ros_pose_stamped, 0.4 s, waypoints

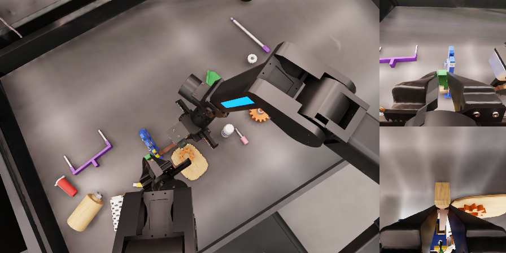R 403 -36 23, -3 50 -86, -100 -2 2, 13. L 397 90 107, 85 -2 -53, -3 -100 0, 15. Camera 298 22 767, 16 -11 -98, -58 -81 -1
right_pose: {position: {x: 0.4030, y: -0.0357, z: 0.0232}, orientation: {x: -0.687, y: 0.679, z: 0.193, w: 0.175}}
right_gripper: {position: 0.0132}
left_pose: {position: {x: 0.3970, y: 0.0905, z: 0.1066}, orientation: {x: 0.874, y: -0.011, z: 0.485, w: 0.008}}
left_gripper: {position: 0.0151}

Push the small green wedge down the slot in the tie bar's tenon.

right_pose: {position: {x: 0.4030, y: -0.0357, z: 0.0232}, orientation: {x: -0.687, y: 0.678, z: 0.194, w: 0.176}}
right_gripper: {position: 0.0000}
left_pose: {position: {x: 0.3969, y: 0.0902, z: 0.0985}, orientation: {x: 0.874, y: -0.009, z: 0.485, w: 0.009}}
left_gripper: {position: 0.0000}
